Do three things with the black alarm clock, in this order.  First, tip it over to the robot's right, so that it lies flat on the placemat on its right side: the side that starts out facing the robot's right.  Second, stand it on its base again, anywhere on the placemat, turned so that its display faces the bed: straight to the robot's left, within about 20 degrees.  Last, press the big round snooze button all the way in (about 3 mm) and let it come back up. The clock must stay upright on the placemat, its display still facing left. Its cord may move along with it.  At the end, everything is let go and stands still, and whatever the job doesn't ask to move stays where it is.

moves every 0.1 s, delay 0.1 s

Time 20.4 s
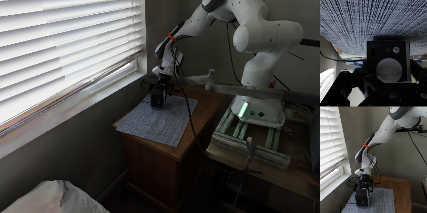C534 R497661500477543413597502475077e575538517

R503505498498498498490
R503504499498499497490
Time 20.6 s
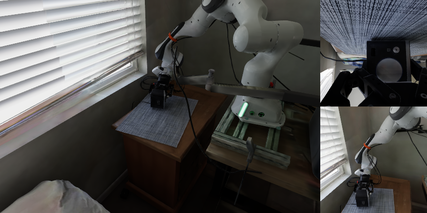C534 R497661500477543413597503476077e575538517

R503503498498499497490
R503503498498499497490
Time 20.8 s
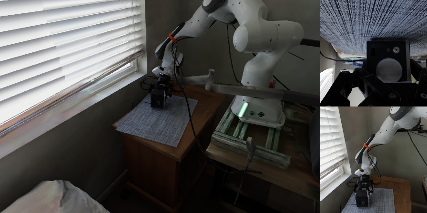C534 R497662500478543413597502476077e576539518

R502502498498499497490
R501502498
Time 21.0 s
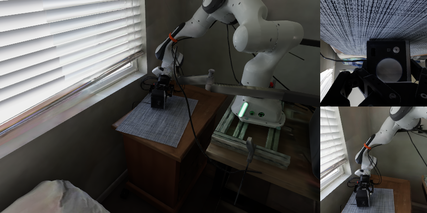C534 R497662500478543412597501477077e576540518

R501501499
hold
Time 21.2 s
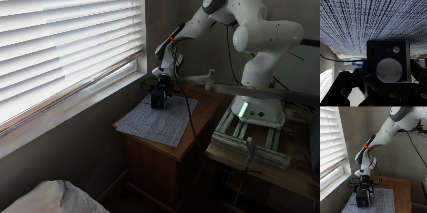C534 R497662500479542412597500477077e576540518

hold
R501499500500500500514
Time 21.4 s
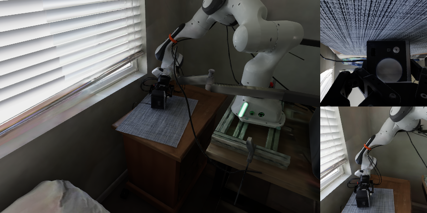C534 R497662500479542412597500477077e576541518

R500499500500500500510
R500499500500500500510
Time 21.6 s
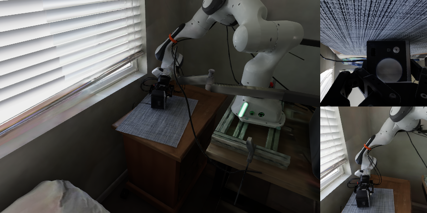C534 R497662500479542412597500477081e576541518

R500500500500500500506
hold
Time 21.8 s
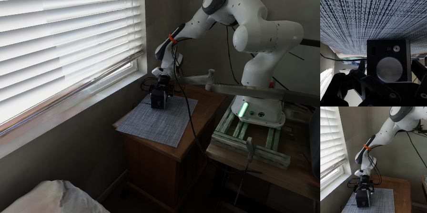C534 R497662500479541411597500477086e576541518

hold
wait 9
R501501500501500500460
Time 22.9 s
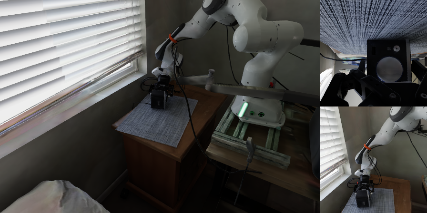C534 R497662500479541411597500477086e576541518

R501501500501500500460
R500501500501500500460
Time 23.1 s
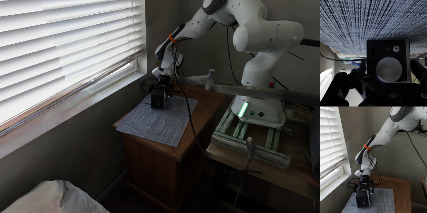C534 R497662500479542411597500477076e576541518

R500501500501500500460
R500501500501500500460
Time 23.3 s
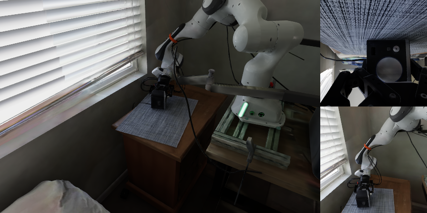C534 R497662500479542411597500477076e576541518

R500501500501500500460
hold
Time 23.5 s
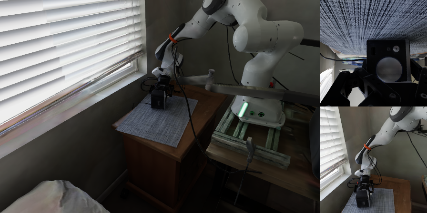C534 R497662500479542412597500477076e576541518

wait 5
R499493499
R499485498500501499490
R498477495502504495490
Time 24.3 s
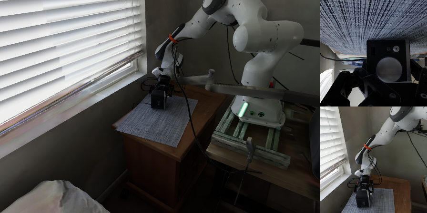C534 R497662500479543412597499476076e576539518

R496469492502508492490
R495460487503512487490
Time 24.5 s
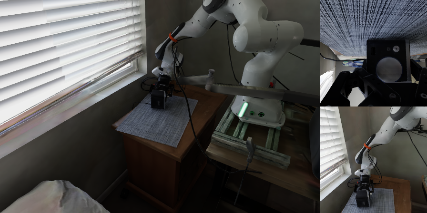C534 R497661500478545414596497474076e576536517

R495455483504515484490
R496457480505516481490
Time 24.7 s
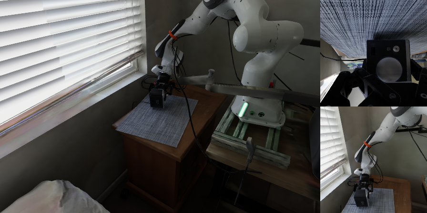C534 R495657499475549416594492467076e576530515

R498461478505517480490
R499469477506518479490
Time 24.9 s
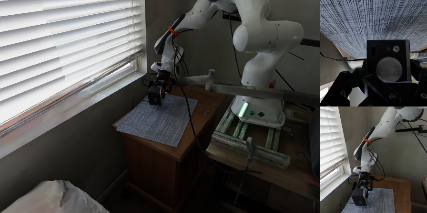C534 R494653497473554420590484459076e576522512

R499475477506518479490
R499480477506518479490
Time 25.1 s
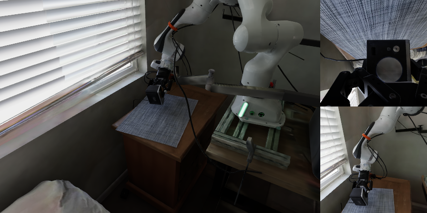C534 R493651494472560425583477450076e575515509

R498481478506518480490
R497483480506518480490
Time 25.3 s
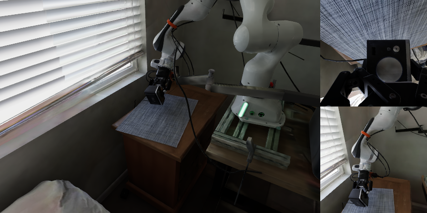C534 R493650491472566430576471442076e573510505

R497483481506518480490
R496484481506518480490
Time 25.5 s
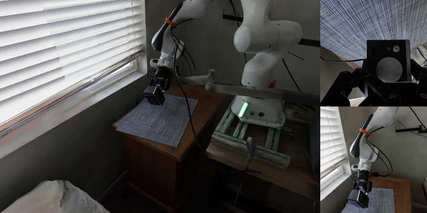C534 R492649489473571435568467434076e571505500

R496485482506519480490
R496487483506519480490
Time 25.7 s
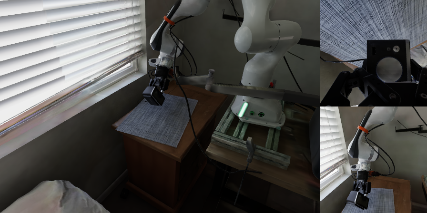C534 R491648486475577442555462426076e568501495

R497489484506519479490
R497490484506519480490
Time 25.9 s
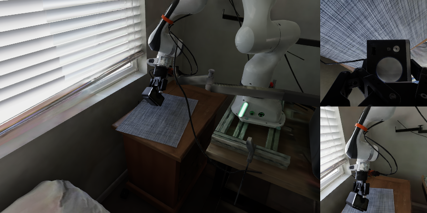C534 R491648485477581446547461421076e566498491

R496491485506519480490
R496493485506519480490
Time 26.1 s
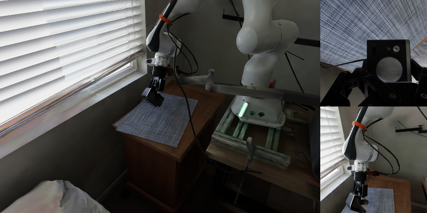C534 R490648483480585451536459416076e563496486

R497494486506519479490
R498496486507518479490
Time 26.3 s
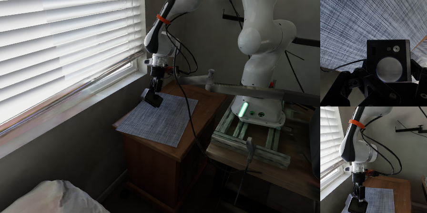C534 R489648480486589456521460411076e559494481

R498497487507518479490
R498498487507519479490
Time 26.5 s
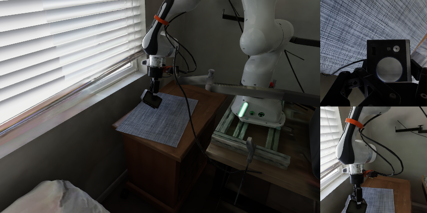C534 R489648479490591460512461409076e557493477

R498499487507519480490
R497500488506519480490
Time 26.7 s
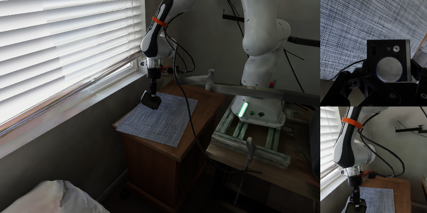C534 R489648477496594465500465406076e554493473

R496501489506519479490
R496502490505519478490
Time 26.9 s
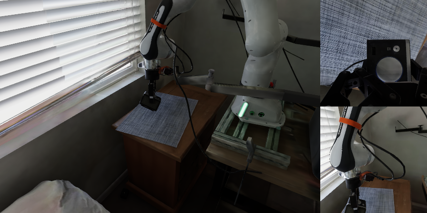C534 R489649476501595469488469406076e552493469

R496504490505519478490
R496507491505519478490
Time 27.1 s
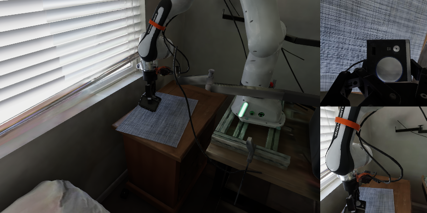C534 R488649474507596472477474406076e550493466

R496510492506519477490
R497513493506519476490
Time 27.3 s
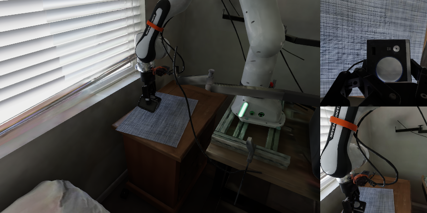C534 R488649473513596474466480408076e547494463

R497514494506519476490
R497518495505517478490
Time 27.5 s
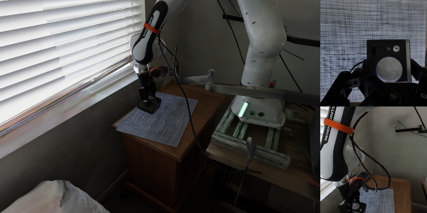C534 R488650472520595476456487411076e544496461

R498522497505516480490
R499526499503511484490
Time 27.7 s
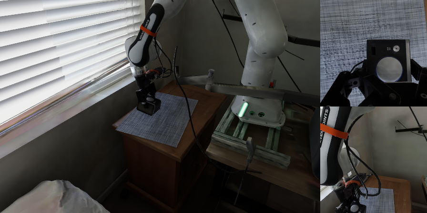C534 R487653471527593477447494415076e540500460

R501527500502507488490
R501524501501505491490e479526498
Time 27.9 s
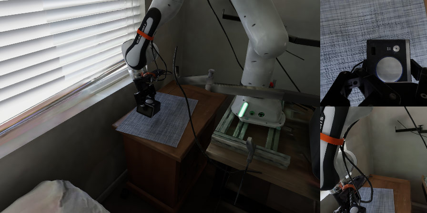C534 R487656471529593477445496416076e538502460

R502517501500503492490e485519497
R501513499500503494490
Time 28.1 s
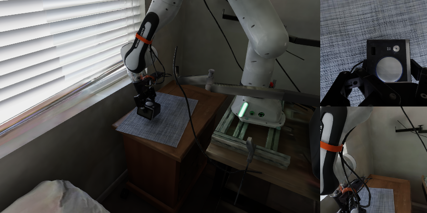C534 R487660472531593478445499417076e536505459

R500510496499503495490
R500510495498503495490
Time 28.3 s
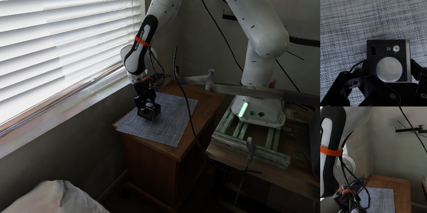C534 R487660472531593478445499417076e535506459

R500511495498503495490
R500510495498503495490
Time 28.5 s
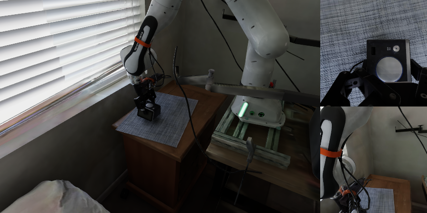C534 R487661472531592478445499417076e535507459

R500511495498503496490
R500511495498503496490
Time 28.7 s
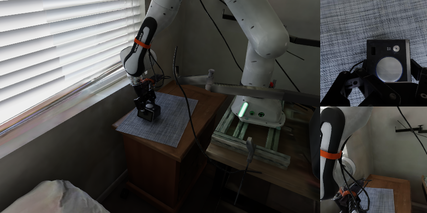C534 R487662472532592478445499417076e534508459

R500509495498503496490
R500507495499503496490
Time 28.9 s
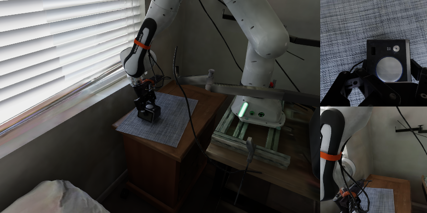C534 R487663472532592478445499417076e534508459

R500505495499503497490
R500504495499503497490
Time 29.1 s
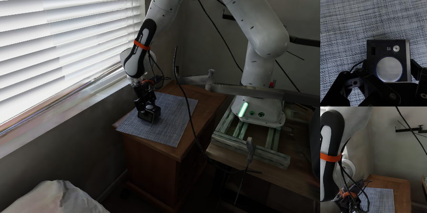C534 R487664472532592478445500417076e533509459

R500504495499503497490
R500504495499503497490
R500503496499502497490
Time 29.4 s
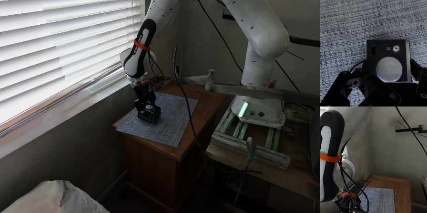C534 R487664472532592478444500417076e533509459

R500502497499501497490
R501501498
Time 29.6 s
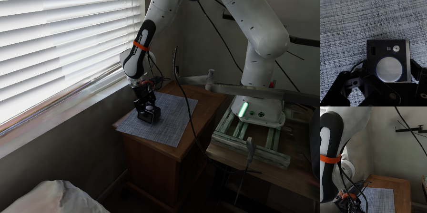C534 R487664471533592477443500418076e533510459

hold
hold
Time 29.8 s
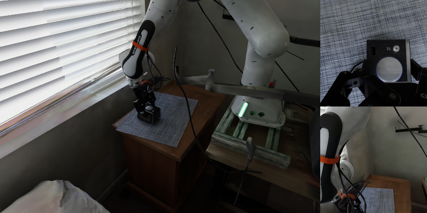C534 R487664471534591477443500418076e532510459

hold
hold
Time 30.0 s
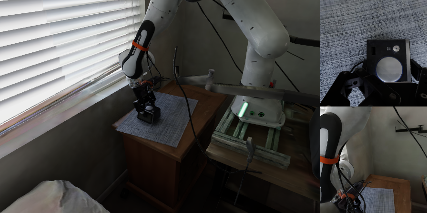C534 R487664471534591477443500418076e532510459

R501501499499500500514
R501501499499500500510
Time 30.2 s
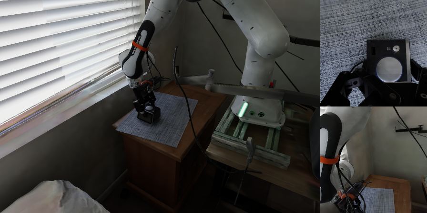C534 R487664471534591477443500418076e532510459

R501501499500500500510
R500500500500500500505
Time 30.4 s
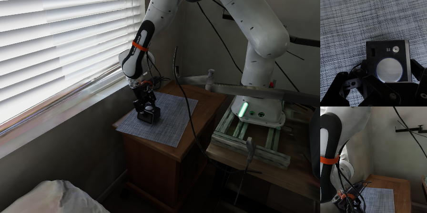C534 R487665471535591476443500418086e532511459

hold
R498498501
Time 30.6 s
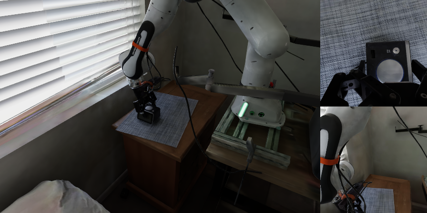C534 R487665471535591476443500418086e532511459

R498498501
R499498501
hold
